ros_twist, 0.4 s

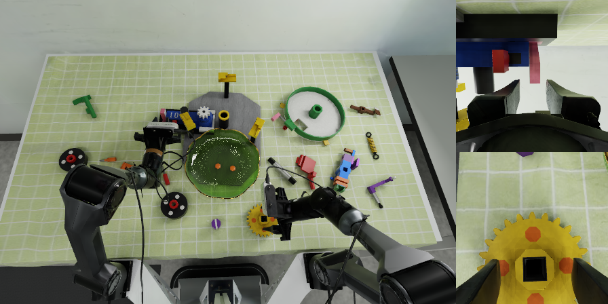R 141 -145 54, 1 50 -87, 100 0 1, 56. L 462 177 85, 97 -7 -24, 8 100 1, 30. Camera -3 1 868, 41 -4 -91, -4 -100 3

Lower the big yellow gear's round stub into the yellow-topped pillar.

right_twist: {linear: {x: -0.001, y: 0.000, z: -0.002}, angular: {x: 0.00, y: 0.00, z: 0.00}}
right_gripper: {position: 0.056}
left_twist: {linear: {x: 0.000, y: 0.000, z: 0.000}, angular: {x: 0.00, y: 0.00, z: 0.00}}
left_gripper: {position: 0.031}
